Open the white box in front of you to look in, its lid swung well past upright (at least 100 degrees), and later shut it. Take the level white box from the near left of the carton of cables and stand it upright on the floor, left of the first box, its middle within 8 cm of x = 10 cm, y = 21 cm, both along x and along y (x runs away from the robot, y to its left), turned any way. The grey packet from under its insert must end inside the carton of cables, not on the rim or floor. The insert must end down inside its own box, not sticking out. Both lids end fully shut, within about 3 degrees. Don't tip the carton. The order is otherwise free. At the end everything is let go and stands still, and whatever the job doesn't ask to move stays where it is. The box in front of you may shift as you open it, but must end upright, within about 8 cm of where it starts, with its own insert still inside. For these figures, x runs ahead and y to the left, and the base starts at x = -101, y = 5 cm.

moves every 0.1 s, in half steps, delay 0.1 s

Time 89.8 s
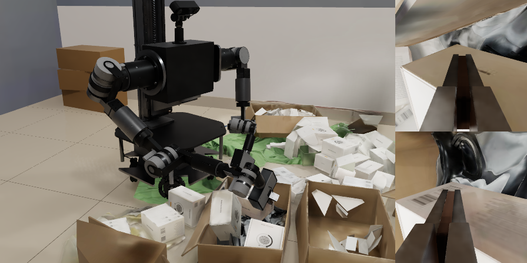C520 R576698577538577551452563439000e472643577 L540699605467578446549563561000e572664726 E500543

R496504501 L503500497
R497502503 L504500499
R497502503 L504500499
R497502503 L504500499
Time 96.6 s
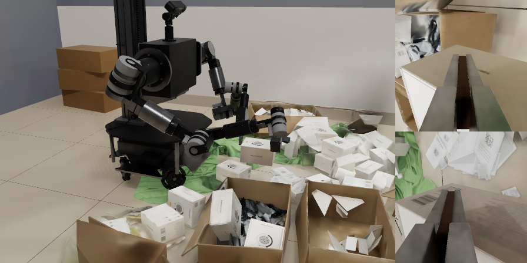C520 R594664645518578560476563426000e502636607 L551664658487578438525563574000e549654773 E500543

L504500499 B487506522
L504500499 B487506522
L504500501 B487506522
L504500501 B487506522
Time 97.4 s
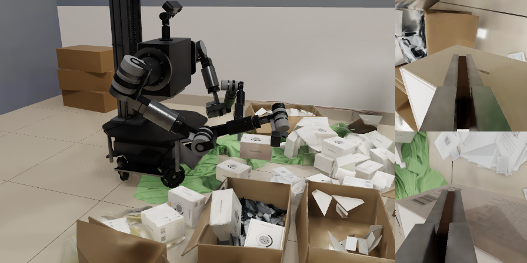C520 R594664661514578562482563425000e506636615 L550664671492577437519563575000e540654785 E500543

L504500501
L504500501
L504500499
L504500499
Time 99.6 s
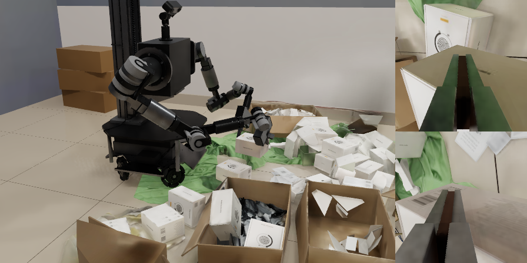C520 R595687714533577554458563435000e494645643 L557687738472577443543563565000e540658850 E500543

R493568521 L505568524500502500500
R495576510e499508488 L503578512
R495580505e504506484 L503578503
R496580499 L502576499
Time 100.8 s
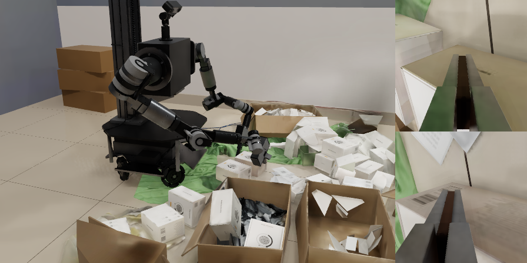C520 R595718719534577554457563435000e493645644 L557718743470577444544563564000e535659857 E500543

L504498499
R496502501
R496502501 L503500497
R498502501 L503500497
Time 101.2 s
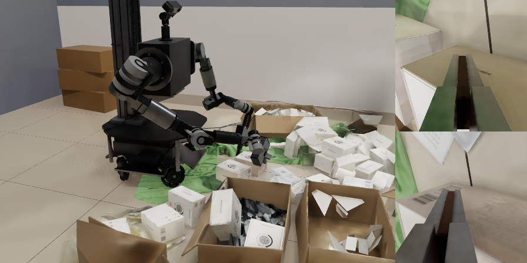C520 R595718719534577554457563435000e494645643 L557718743471577444544563564000e535658858 E500543

hold
R497502503
R497502503
R502502499501500502540 L501498504500500500540
R508502498501500502540 L496498507500500500540
R500500500500500500540 L500500500500500500540 B500500500
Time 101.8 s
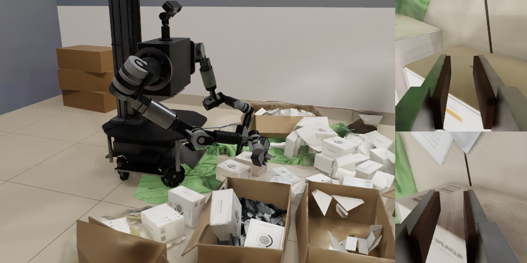C520 R595718718533578554457563435028e494645643 L557718744471577444544563564027e535658858 E500543

R500500500500500500535 L500500500500500500534
R500506500501500502522 L501498502500500500523
R502500499500500500505 L498500501500500500505
hold
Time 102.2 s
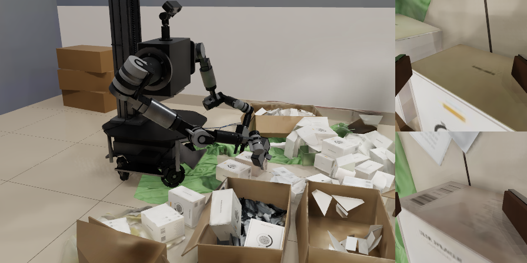C520 R595718718533578554456563436074e495644643 L557717744471577444544563564073e535658858 E500543

hold
hold
R503500497 L495502504
R509498493 L490502507
R509484495 L489492505
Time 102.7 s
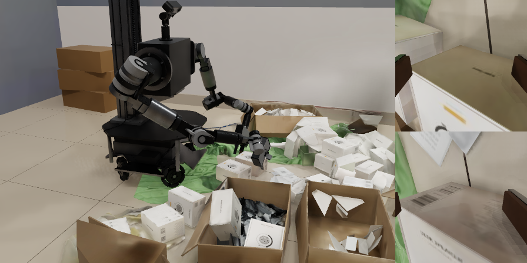C520 R596718718533578554456563436074e495644643 L557717744471577443544563564073e535658859 E500543

R508472498 L491482505e514486519
R505454496 L493462504e523478523
R504438493 L495446505
R499428484 L497430503
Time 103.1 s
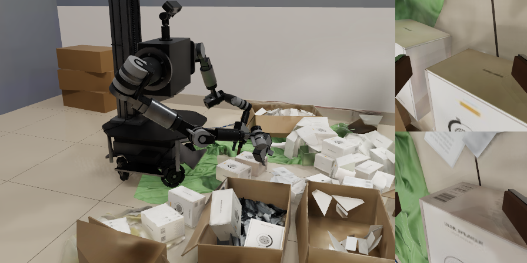C520 R597710717533578554456563436074e496644641 L555711745471577443544563564073e537655862 E500543

R493422475e499518459 L497418503
R490436474e502516456 L499428502
R490450474 L501440502
R493470483 L500462500
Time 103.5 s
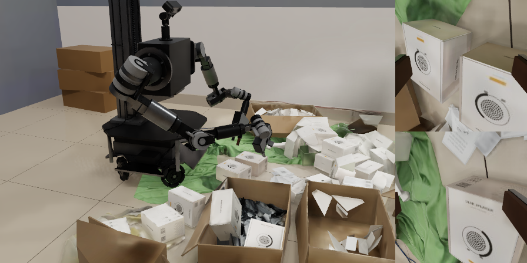C520 R595695712533578554456563436074e496647635 L554695746471577444544563564073e541652864 E500543

R495482489 L500476500e517484508
R498492494 L500490500e512488507
Re502502487
Re503500489
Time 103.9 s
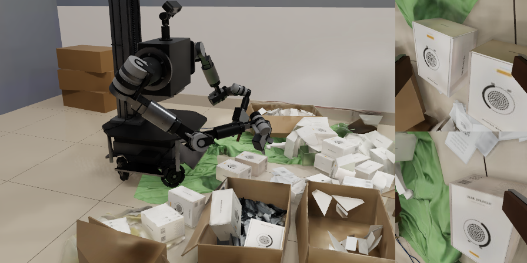C520 R594691710533578554457563436074e495648632 L554691746471577443544563564073e544649865 E500543

hold
hold
hold
hold
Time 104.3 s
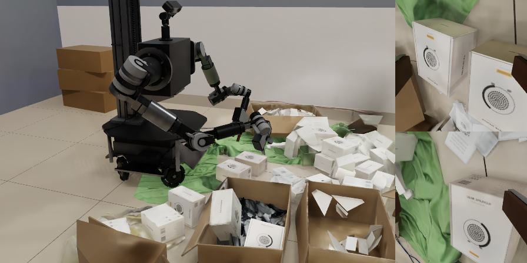C520 R594691710533578554457563436074e496647631 L554691746471577443544563564073e544649865 E500543

hold
hold
hold
hold
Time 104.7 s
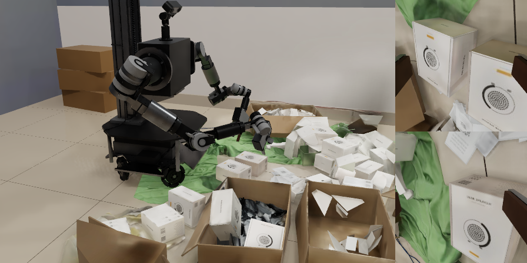C520 R594691710533578554457563436074e496647631 L554691746471577443544563564073e544649865 E500543

hold
hold
hold
hold
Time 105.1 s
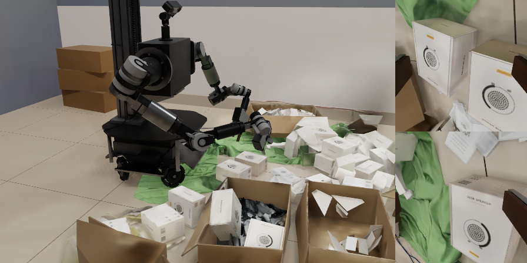C520 R594691710533578554457563436074e496647631 L554691746471577443544563564073e544649865 E500543

hold
hold
hold
hold
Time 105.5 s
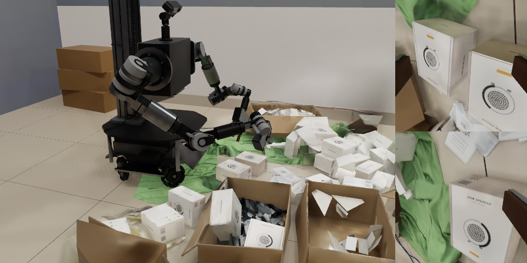C520 R594691710533578554457563436074e496647631 L554691746471577443544563564073e544649865 E500543

done
